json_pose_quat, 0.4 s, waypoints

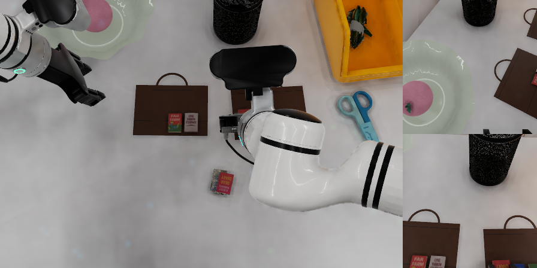R 421 -80 36, 48 2 -88, 4 -100 1, 20. L 468 156 82, 20 -31 -93, -90 -44 -5, 39. Camera 99 0 785, 37 -1 -93, -3 -100 0
{"right": {"position": [0.421, -0.080, 0.036], "rotation": [0.003, -0.969, -0.022, -0.247], "gripper": 0.020}, "left": {"position": [0.468, 0.156, 0.082], "rotation": [0.080, 0.831, -0.524, 0.171], "gripper": 0.039}}

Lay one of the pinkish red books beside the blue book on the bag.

{"right": {"position": [0.421, -0.079, 0.026], "rotation": [0.004, -0.967, -0.013, -0.256], "gripper": 0.014}, "left": {"position": [0.468, 0.155, 0.082], "gripper": 0.038}}
